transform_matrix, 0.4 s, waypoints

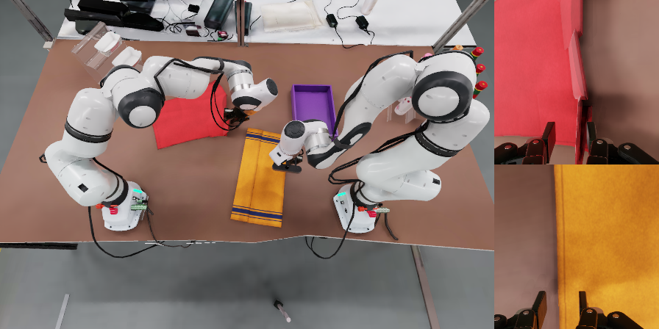R 172 -219 32, 1 -7 -100, 14 99 -7, 36. L 382 65 72, 10 53 -84, 6 -85 -53, 31. Camera -245 -20 1088, 36 -1 -93, 1 -100 1
right matrix: -0.990 0.137 0.007 0.172 0.137 0.988 -0.073 -0.219 -0.017 -0.072 -0.997 0.032; gripper: 0.036
left matrix: 0.993 0.061 0.099 0.382 0.000 -0.849 0.529 0.065 0.116 -0.525 -0.843 0.072; gripper: 0.031

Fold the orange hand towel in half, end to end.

right matrix: -0.991 0.137 -0.007 0.169 0.137 0.988 -0.072 -0.217 -0.003 -0.072 -0.997 0.031
left matrix: 0.991 0.103 0.090 0.378 0.039 -0.845 0.533 0.065 0.131 -0.525 -0.841 0.067; gripper: 0.034
